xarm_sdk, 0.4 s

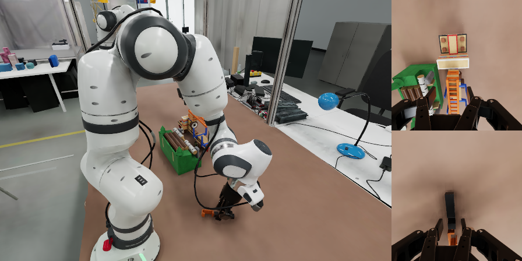R 311 -519 26, -30 13 -94, -45 -90 2, 40. L 410 78 236, 2 -26 -97, 100 9 -1, 64. Camera 53 -936 716, 30 79 -53, 93 -36 0
right.set_servo_cartesian([311.2, -519.3, 26.1, 179.1, 19.3, -26.8])
right.set_gripper_position(392)
left.set_servo_cartesian([409.9, 78.5, 235.9, -179.6, 14.8, 95.3])
left.set_gripper_position(623)

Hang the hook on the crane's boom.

right.set_servo_cartesian([308.1, -516.3, 23.5, 180.0, 19.1, -25.6])
left.set_servo_cartesian([409.9, 78.4, 235.9, -179.6, 14.8, 95.3])
left.set_gripper_position(620)
